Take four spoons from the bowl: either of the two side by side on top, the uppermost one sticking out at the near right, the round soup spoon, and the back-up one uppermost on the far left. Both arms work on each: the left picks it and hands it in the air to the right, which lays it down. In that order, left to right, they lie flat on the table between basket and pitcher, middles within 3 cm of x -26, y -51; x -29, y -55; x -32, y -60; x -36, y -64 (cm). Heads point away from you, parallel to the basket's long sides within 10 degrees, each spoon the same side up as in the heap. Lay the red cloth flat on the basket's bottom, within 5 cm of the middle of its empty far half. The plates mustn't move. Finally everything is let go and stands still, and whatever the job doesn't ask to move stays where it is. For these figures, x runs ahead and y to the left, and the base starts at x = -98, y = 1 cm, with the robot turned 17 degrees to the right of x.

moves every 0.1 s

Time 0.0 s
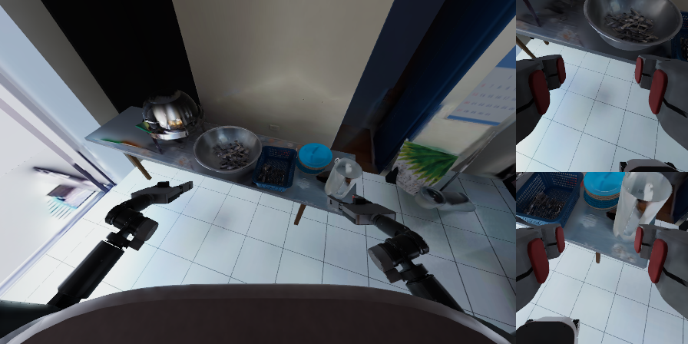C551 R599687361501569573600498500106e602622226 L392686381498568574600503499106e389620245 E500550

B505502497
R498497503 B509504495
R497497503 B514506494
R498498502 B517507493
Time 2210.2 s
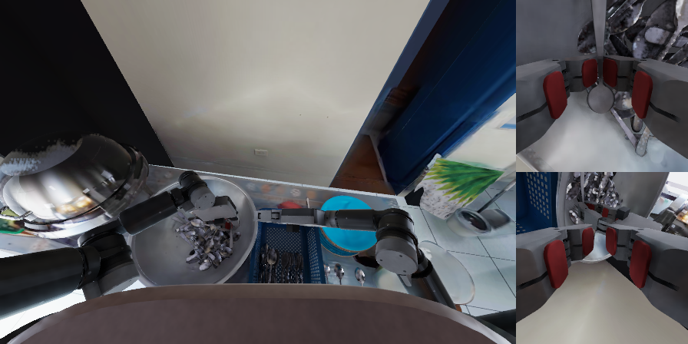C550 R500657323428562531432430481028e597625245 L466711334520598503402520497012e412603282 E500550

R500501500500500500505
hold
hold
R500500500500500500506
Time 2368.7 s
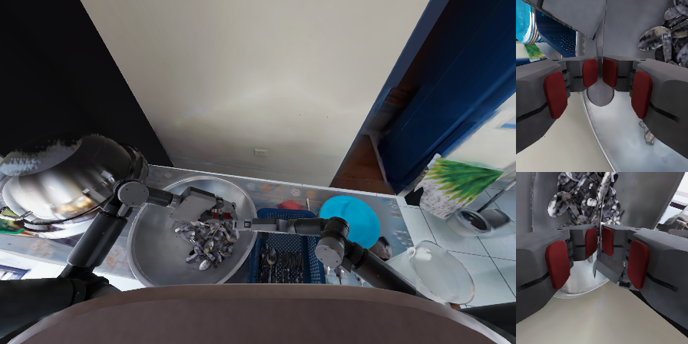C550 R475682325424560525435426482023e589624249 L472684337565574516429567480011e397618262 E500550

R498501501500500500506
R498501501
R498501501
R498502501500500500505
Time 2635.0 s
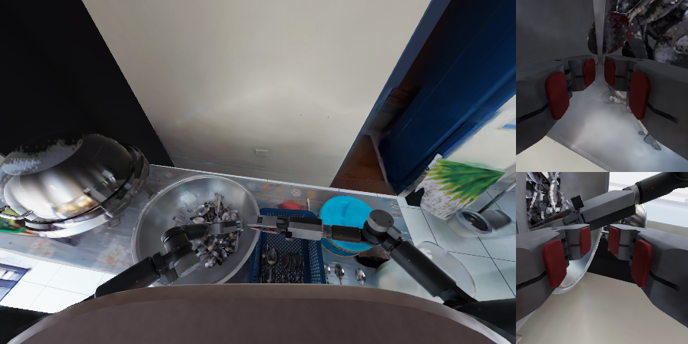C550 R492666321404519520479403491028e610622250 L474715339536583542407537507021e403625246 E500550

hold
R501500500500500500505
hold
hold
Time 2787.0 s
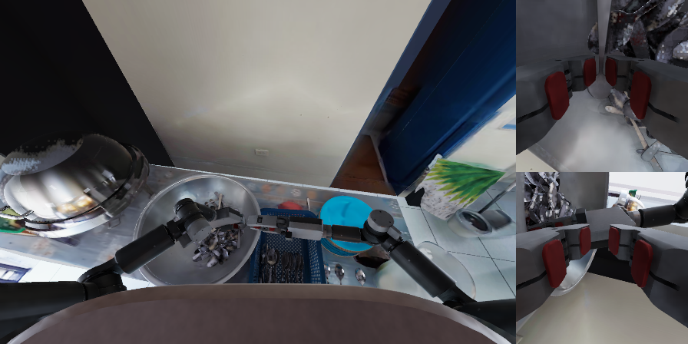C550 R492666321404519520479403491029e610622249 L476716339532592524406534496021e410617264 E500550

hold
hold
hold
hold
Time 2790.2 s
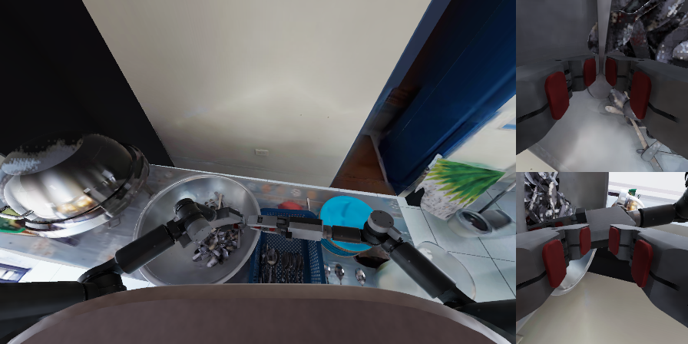C550 R492666321404518520479403491032e609622249 L476716339532592524406534496021e410617264 E500550

hold
hold
R500500500500500500506
hold
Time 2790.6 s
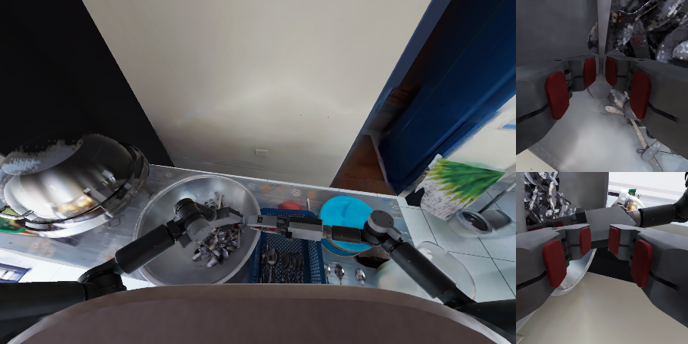C550 R492666321404518520479403491031e609622249 L476716339532592524406534496021e410617264 E500550

hold
R500500500500500500506
hold
L500500500502499500500
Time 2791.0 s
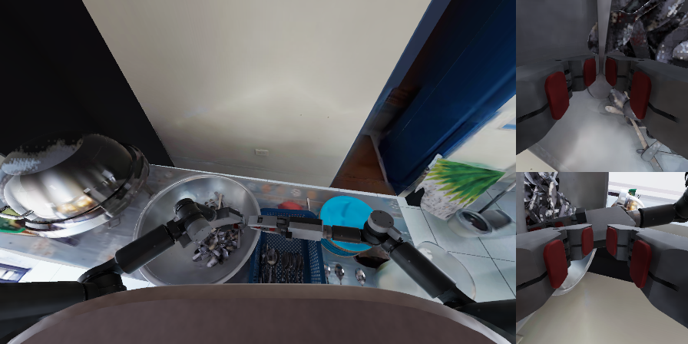C550 R492666321404518520479403491025e609622249 L476716339532592524406534496021e410617264 E500550

R500500500500500500505 L500500500504499500500
L501501498
hold
R500500500500500500505
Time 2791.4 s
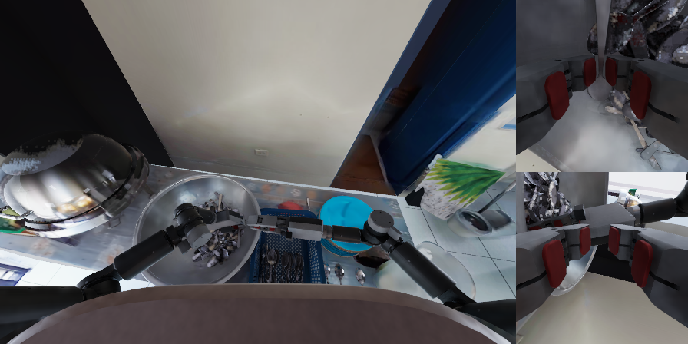C550 R492666321404518520479403491032e609622249 L476717339532591527406534496021e410619261 E500550

hold
hold
hold
R500500500500500500505
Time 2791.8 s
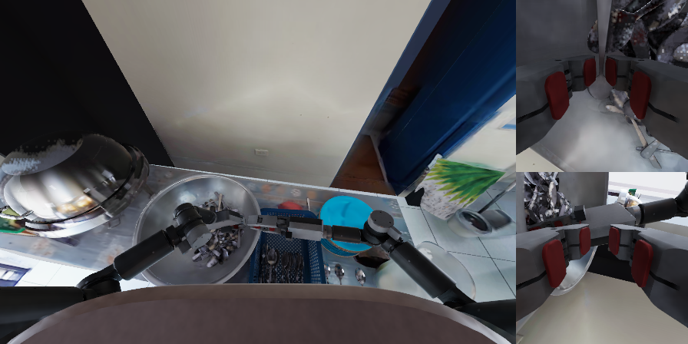C550 R492666321404518520479403491031e609622249 L476716339532591527406534496021e410619261 E500550

hold
hold
R500501500500500500506
hold
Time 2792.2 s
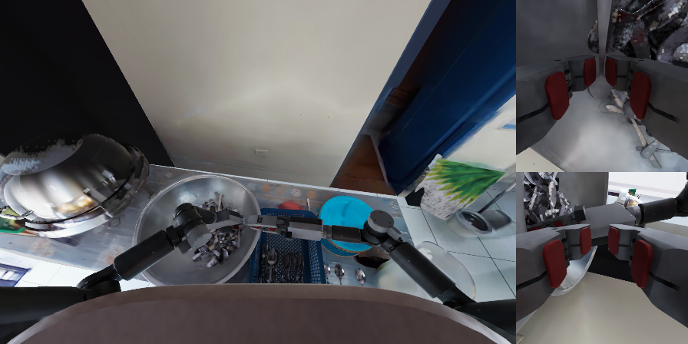C550 R492666321404518520479402491028e609622249 L476716339532591527406534496021e410619261 E500550

hold
R500500500501500500506
hold
hold
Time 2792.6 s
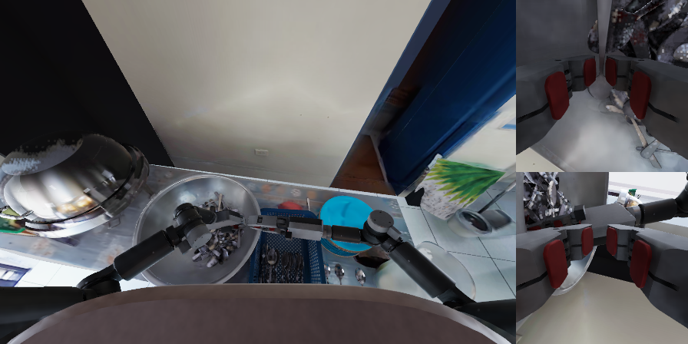C550 R492666321404518520479403491025e609622249 L476716339532591527406534496021e410619261 E500550

R500500500500500500505
hold
hold
hold
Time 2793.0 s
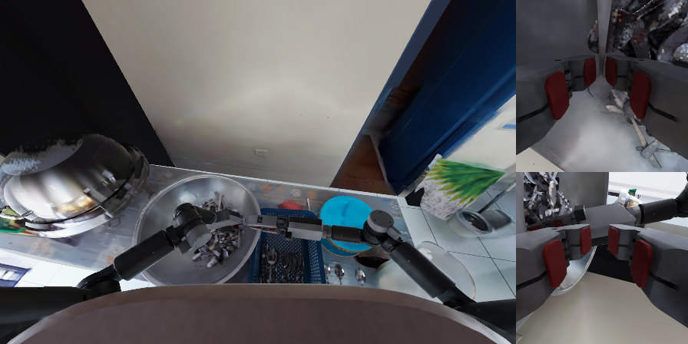C550 R492666321404518520479403491031e609622249 L476716339532591527406534496021e410619261 E500550

hold
hold
hold
hold
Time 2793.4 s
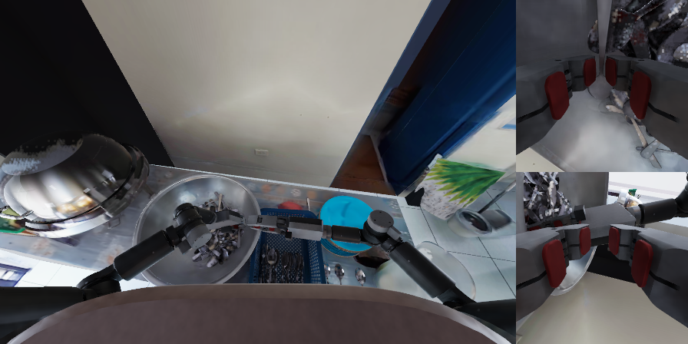C550 R492666321404518520479403491032e609622249 L476716339532591527406534496021e410619261 E500550

hold
hold
R500500500500500500505
hold
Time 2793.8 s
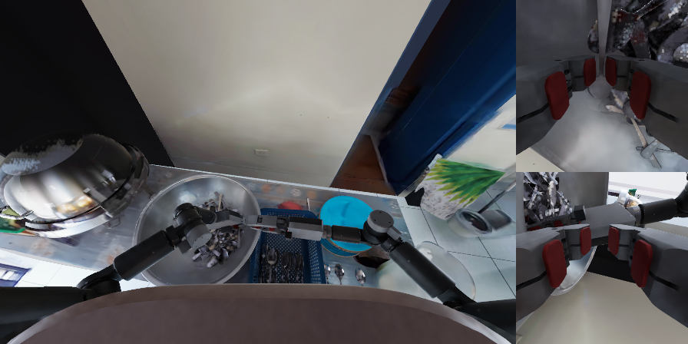C550 R492666321404518520479403491028e609622249 L476716339532591527406534496021e410619261 E500550

hold
R500500500500500500507
hold
hold
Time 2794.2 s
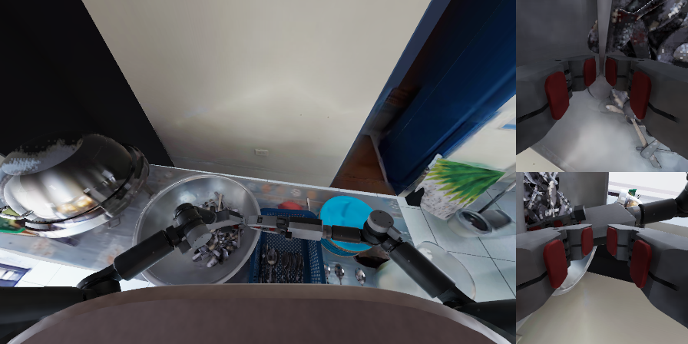C550 R492666321404518520479403491026e609622249 L476716339532591527406534496021e410619261 E500550

hold
hold
hold
hold
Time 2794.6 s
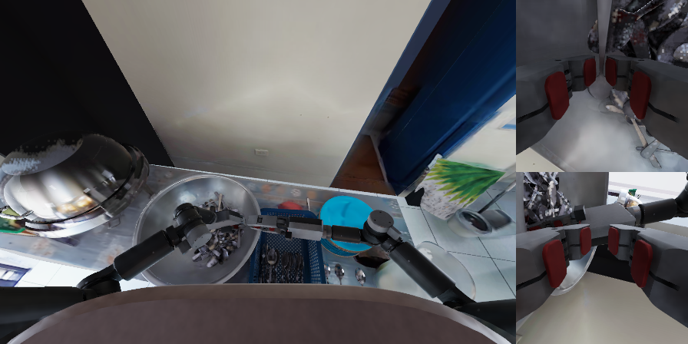C550 R492666321404518520479403491031e609622249 L476716339532591527406534496021e410619261 E500550

hold
hold
hold
R500500500500500500505
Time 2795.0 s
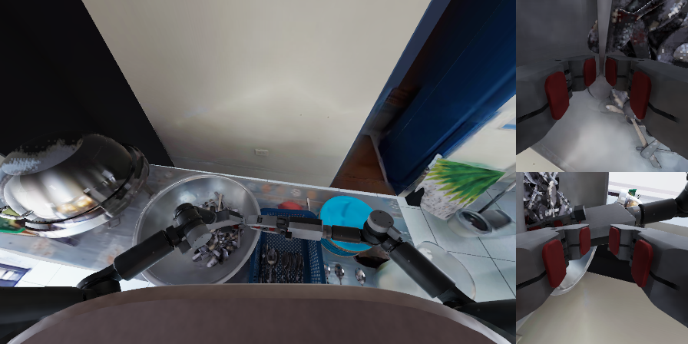C550 R492666321404518520479403491033e609622249 L476716339532591527406534496021e410619261 E500550

hold
hold
R501500500500500500507
hold
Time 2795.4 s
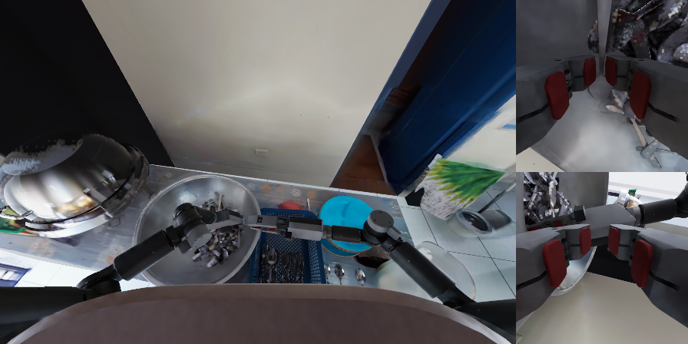C550 R492666321404518520479403491028e609622249 L476716339532591527406534496021e410619261 E500550

hold
R500500500500500500505
hold
hold
